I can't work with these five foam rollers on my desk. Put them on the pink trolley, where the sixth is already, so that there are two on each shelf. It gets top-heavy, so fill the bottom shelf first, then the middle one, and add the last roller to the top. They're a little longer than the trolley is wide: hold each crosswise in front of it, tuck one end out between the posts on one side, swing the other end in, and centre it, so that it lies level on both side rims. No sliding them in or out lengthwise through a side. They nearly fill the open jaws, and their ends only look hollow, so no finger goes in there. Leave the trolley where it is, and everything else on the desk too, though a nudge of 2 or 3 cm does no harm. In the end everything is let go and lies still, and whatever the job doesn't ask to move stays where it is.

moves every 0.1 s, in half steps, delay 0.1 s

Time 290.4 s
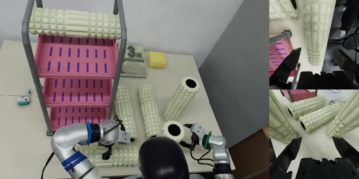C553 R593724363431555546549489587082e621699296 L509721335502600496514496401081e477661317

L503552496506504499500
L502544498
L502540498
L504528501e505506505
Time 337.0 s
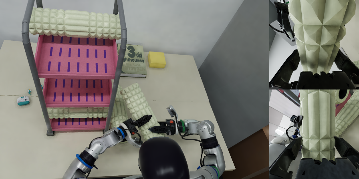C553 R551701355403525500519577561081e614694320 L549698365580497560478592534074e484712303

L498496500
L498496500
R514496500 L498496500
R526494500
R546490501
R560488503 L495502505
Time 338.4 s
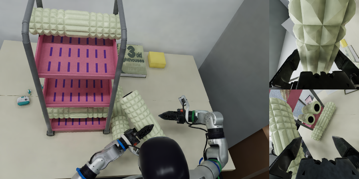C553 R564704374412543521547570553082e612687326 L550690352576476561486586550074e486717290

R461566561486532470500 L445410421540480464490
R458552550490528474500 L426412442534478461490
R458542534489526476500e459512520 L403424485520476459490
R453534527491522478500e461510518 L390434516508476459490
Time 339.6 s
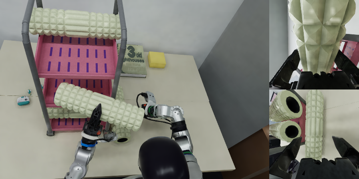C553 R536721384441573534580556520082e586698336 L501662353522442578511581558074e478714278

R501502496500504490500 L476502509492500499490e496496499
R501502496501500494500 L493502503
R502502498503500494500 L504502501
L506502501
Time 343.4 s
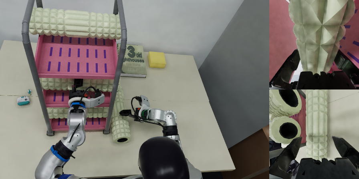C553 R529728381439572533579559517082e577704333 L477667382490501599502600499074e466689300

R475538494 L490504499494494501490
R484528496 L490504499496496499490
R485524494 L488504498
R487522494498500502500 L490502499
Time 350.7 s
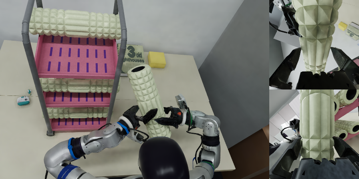C553 R549674354400498497496554584075e610694325 L543667358570504571445567550081e470686310

L511496508
L509496507
L511494508
L512494512
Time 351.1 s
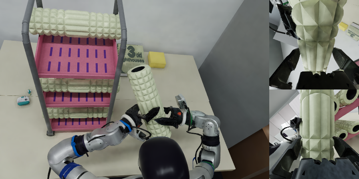C553 R549674354400498497496555584075e610694325 L545668361570504571445567550081e472686313

L513494510
L509494507502500498460
L506494503502500500460
L502496502502500500460
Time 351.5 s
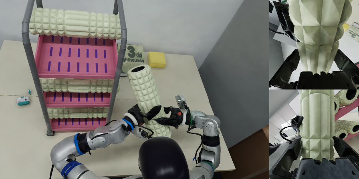C553 R549674354400498497497555584075e610694325 L547667362570504571446567550075e474686315

L502496500502500500460
L502496500502500500460
L502496500502500500460
hold
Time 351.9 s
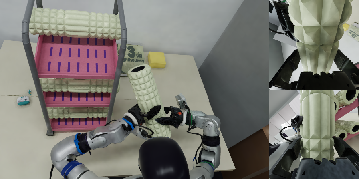C553 R549674354400498497497554584075e610694325 L547667362570503571446567551074e474686315

hold
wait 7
R498502498500498498514
R498502498500498498507
R498502498500498498506
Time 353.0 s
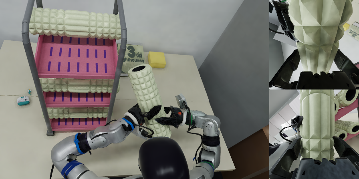C553 R549674354400498497497554584075e610694325 L547667362570503571446567551074e474686315

L500496498
L500496498
L500496498
R514500500 L500496498
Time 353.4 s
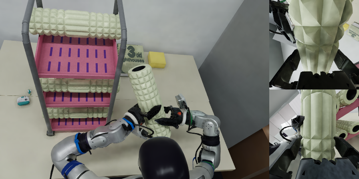C553 R549674354400499497496554584082e610694325 L547667362570504571445567550074e474686315

R528502500
R548502503
R563504511 L493500507
R574510517498510498500 L491500509498494500490
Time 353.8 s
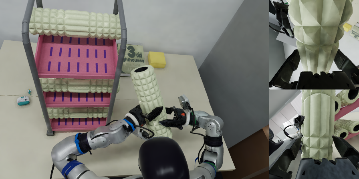C553 R552674353400498493493554584082e612693324 L549667361573502569448567553074e474686315

R578514520500514498500 L493498507
R575542538497524493500 L500496498
R573562555495530491500 L507494493
R562572560493532491500 L509466477513502494490
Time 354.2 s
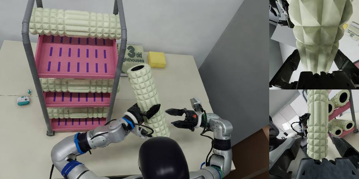C553 R565676355400497498497554584082e617691318 L546668363569505572444567549074e474686315

R552576558492530489500 L509438465524500491490
R538566546491524491500 L504402446537498483490
R531556537493520491500 L497382439544496478490
R521540523495514493500 L479376436543492472490
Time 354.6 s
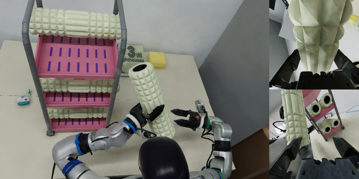C553 R572685362400500509508556582082e618692316 L547659359569494572447564556074e475685316

R516528515495512493500 L465376440539490467490
R511520510495508493500 L443388461530488462490
R509516509495508493500 L433400478521488457490e507502507
R509516509497508493500 L423416499509490455490e507510505
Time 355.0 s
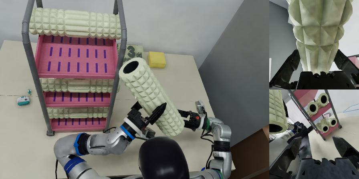C553 R573688363401501512510557582082e618693316 L541635348560460570457557570074e476682318

R509514509497508493500 L420428508501492454490
R509512509497508495500e507490493 L412438517495494455490
R505506507e507488495 L414446519491498454490
L412454519487502454490
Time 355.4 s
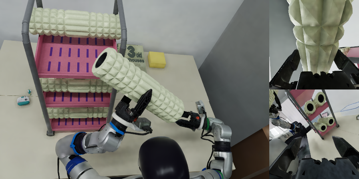C553 R574690364401504516515557580082e618692315 L527621348543444570471565570074e477683319

L410458519487504454490
L406462522485508453490
L403466526485508453490
L407474528484510457490
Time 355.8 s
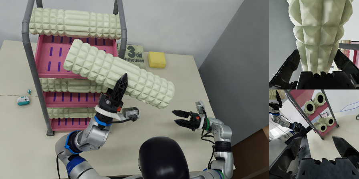C553 R574690364401503516515558580082e619692315 L510613350526437573493575566074e476683319

L415482528485510463490
L440492525487510478490
L458498522490510488490
L485504516494506499490
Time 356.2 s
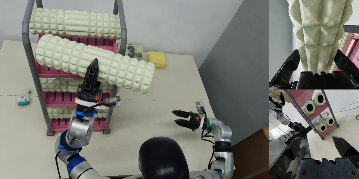C553 R574690364401503516515558580082e619692315 L494609353515438577513578561074e476683318

L502506510495504503490
L513506508497502506490
L515506508497502508490
L517506509497502508490
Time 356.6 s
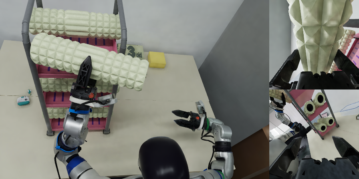C553 R574690364401503516515558580082e619692315 L491609354514438577516578560074e475683318

L517506509497502508490
L515506508497502506490
L509504505
L504502503
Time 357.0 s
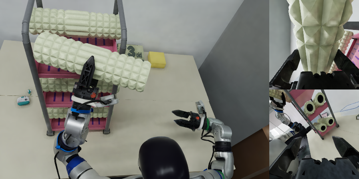C553 R574690364401503516515558580082e619692315 L493609355517439578514580559074e475683317

hold
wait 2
L500510510491514503490
L501518522481526507490
L483522530474534508490
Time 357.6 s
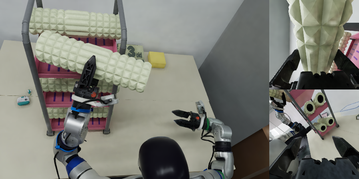C553 R574690364401503516515558580082e619692315 L494611356521442579515582556074e475683317

L469522530474534508490
L451522527477524507490
L444522524481516507490
L440520521482508509490
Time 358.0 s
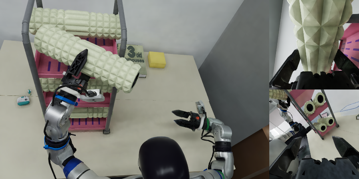C553 R574690364401503516515558580082e619692315 L489615362535455582519590541074e472682314

L438518519482504509490
L439510517485498508490
L438504519485494508490
L445504530480484509490
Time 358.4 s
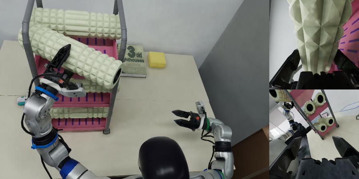C553 R574690364401503516515558580082e619692315 L475618366537468587514595529074e469675311

L446506538478476509490
L461510545474468508490
L473508546474464508490
L491504543475460506490
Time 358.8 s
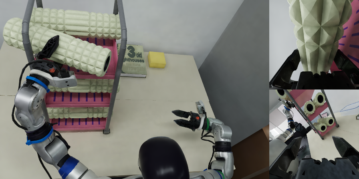C553 R574690364401503516515558580082e619692315 L467619372527480594508598519074e469668310

L503498537479458505490
L532500531479460503490
L547494523484462502490
L539488510492474501490
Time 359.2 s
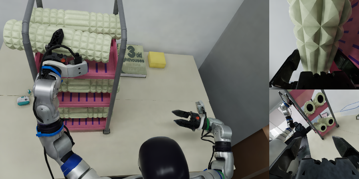C553 R574690364401503516515558580082e619692315 L467621380501497600502600503074e472665313

L534488501498482500490
L533492497500490500490
L541490496500494502490
L535486493
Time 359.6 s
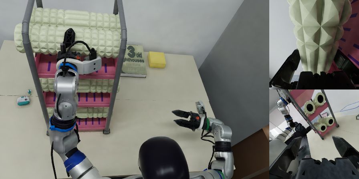C553 R574690364401503516515558580082e619692315 L472622382490502600502600498074e475664317

L527492494500496500490
L519498493
L517498492500500500490
L511500492
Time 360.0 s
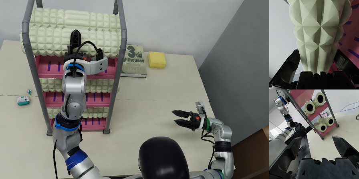C553 R574690364401503516515558580082e619692315 L475622382487505599502600496074e477664318

L509506495500502500490
L507506495500502500490e491502491
L507502495e491498491
L507502497
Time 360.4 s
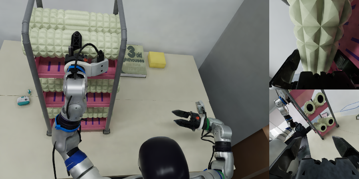C553 R574690364401503516515558580082e619692315 L476623381487504599502600496074e476664318

L506502499
L506502499
L506502499498502500514
L507500497498502500508
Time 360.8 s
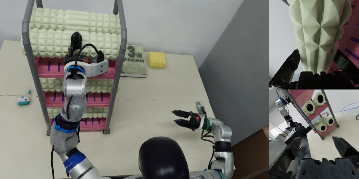C553 R574690364401503516515558580082e619692315 L476624381487505599502600496074e475664317

L506502499498502500507
L504500499
hold
hold
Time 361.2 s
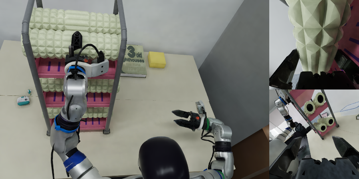C553 R574690364401503516515558580082e619692315 L476624381487505599502600495080e475664317

hold
L504496488
L506492477
L505492464
L500494458
L501494441510500501500
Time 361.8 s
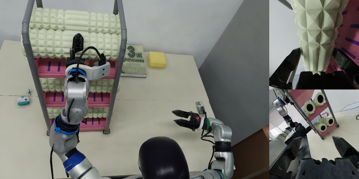C553 R574690364401503516515558580082e619692315 L478623377488506599502600494081e474664316

L503492428520502503500
L508490404527504508500e454526441
L513484387535506511500e450526426
L512488421525506508500
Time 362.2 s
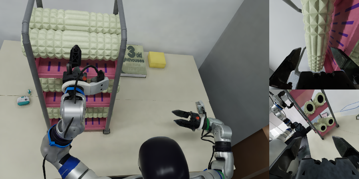C553 R574690364401503516515558580082e619692315 L478622363489495599498600505081e469667310

L515496468512508504500
L501492492
L494500499
L492502501
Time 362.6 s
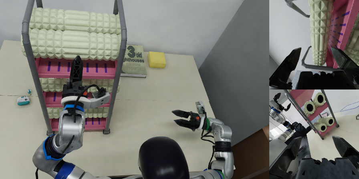C553 R574690364401503516515558580082e619692315 L481621356493486599495599514081e466669305

L491502503
L491502503
L493502503
L496502501
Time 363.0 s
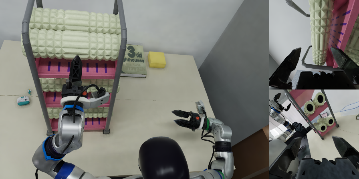C553 R574690364401503516515558580082e619692315 L480621356493486599495599514081e466669304

hold
hold
hold
hold
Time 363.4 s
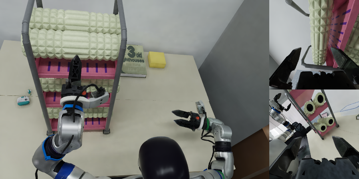C553 R574690364401503516515558580082e619692315 L480621356492486599495599514081e466669304

hold
hold
hold
hold
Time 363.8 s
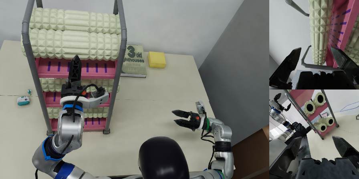C553 R574690364401503516515558580082e619692315 L480621356492486599495599513081e466669304

hold
hold
hold
hold
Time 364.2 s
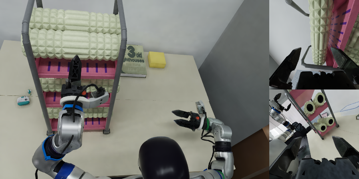C553 R574690364401503516515558580082e619692315 L480621356492486599495599513081e466669304

done
